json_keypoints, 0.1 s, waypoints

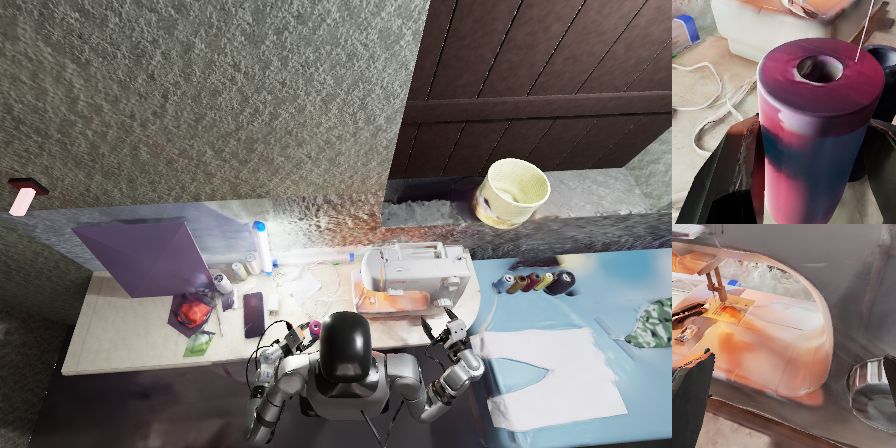R 170 -280 205, 89 38 -26, 38 -92 -4, 80. L 147 99 102, 56 -79 -25, -82 -57 -2, 43. Camera -91 40 1217, 50 -1 -86, 0 -100 1
{"right": {"points": [63.6, -325.5, 236.7, 151.3, -234.2, 207.1, 189.3, -326.4, 203.4]}, "left": {"points": [80.1, 193.7, 131.6, 121.6, 80.8, 101.4, 173.0, 116.8, 102.6]}}

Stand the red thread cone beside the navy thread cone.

{"right": {"points": [63.6, -325.4, 236.8, 151.2, -234.1, 207.2, 189.3, -326.3, 203.6]}, "left": {"points": [79.1, 189.9, 118.8, 135.8, 87.6, 89.9, 152.4, 98.8, 89.9]}}
